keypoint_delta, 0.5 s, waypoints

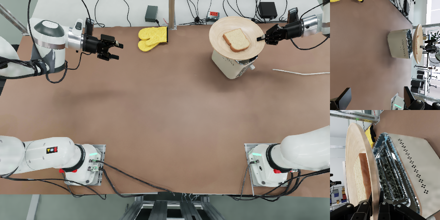R 505 684 635, -86 51 10, 50 86 -6, 12. L -240 631 522, 86 51 7, 50 -86 4, 88. Camera 935, -3 95 32, 100 3 0

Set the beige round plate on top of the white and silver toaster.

R543518509506510494494490496 L500500501502495499498503498
